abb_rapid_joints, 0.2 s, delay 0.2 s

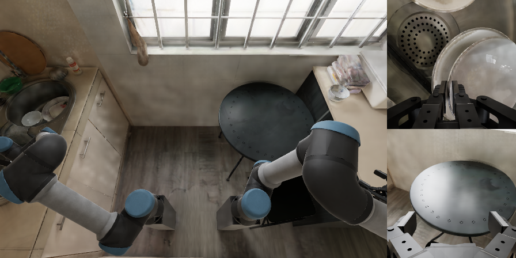R joints -297 -81 89 -42 -58 -160, 84 -670 1085, 79 39 -47, 44 -90 0, 85. L joints -120 -38 75 -149 -83 -109, 273 1050 748, 7 38 -92, 16 91 38, 6. Camera -132 14 1828, 50 1 -87, 1 -100 0
T_ROB_R: MoveAbsJ [-296.9,-81.2,89.0,-41.6,-58.0,-160.4], vmax, fine, tool0;
T_ROB_R: g_MoveTo 84.9;
T_ROB_L: MoveAbsJ [-120.2,-37.9,75.4,-149.1,-82.6,-108.7], vmax, fine, tool0;
T_ROB_L: g_MoveTo 6.4;

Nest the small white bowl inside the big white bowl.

T_ROB_R: g_MoveTo 85.0;
T_ROB_L: MoveAbsJ [-120.2,-37.7,76.0,-149.9,-82.6,-108.7], vmax, fine, tool0;
T_ROB_L: g_MoveTo 21.4;
